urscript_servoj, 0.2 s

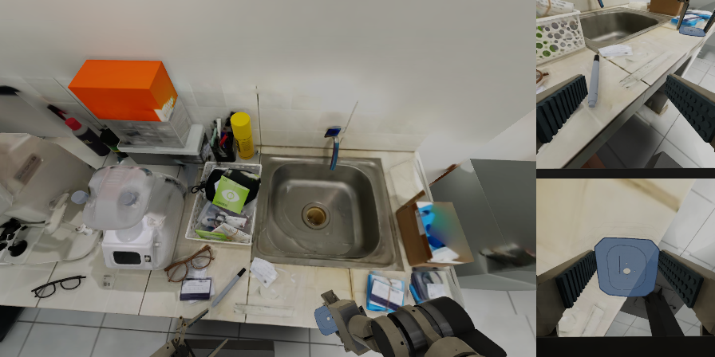R joints 16 69 105 77 -37 34 83, 399 -396 34, 2 0 -100, -93 -38 -2, 62. L joints -81 -113 165 -91 41 51 -27, 379 -96 56, 60 -68 -42, -75 -67 0, 75. Camera 441 -234 729, 47 2 -88, 2 -100 -1
servoj([0.2859, 1.2003, 1.8336, 1.3386, -0.6419, 0.5964, 1.4548]) # right
rq_move(46) # right
servoj([-1.4187, -1.9742, 2.8821, -1.5849, 0.7234, 0.8820, -0.4772]) # left
rq_move(2) # left

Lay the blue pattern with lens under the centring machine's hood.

servoj([0.2666, 1.3115, 1.8743, 1.2924, -0.6199, 0.6290, 1.4683]) # right
rq_move(63) # right
rq_move(0) # left
